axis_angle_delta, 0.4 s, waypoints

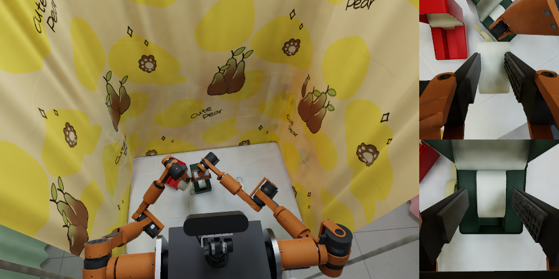R 539 49 75, 27 5 -96, 16 -99 0, 52. L 476 135 224, 18 -12 -98, -55 -83 0, 29. Camera -137 13 1481, 57 -2 -82, -8 -100 -3

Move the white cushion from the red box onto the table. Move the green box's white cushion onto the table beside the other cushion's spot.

right position: 0.2 0.1 -0.3; rotation: 0.47 -0.19 0.86 0.1; gripper: 5.3
left position: 0.0 0.4 -0.4; rotation: 0.78 0.37 0.50 0.7; gripper: 1.6
